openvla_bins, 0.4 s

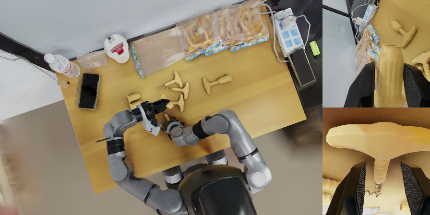R 33 56 964, -23 -31 92, -84 54 -3, 33. L 22 -9 785, 87 -34 37, -15 53 84, 24. Camera 978, 1 -4 -100

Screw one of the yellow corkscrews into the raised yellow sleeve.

128 129 128 128 127 129 0 128 128 128 128 128 128 0
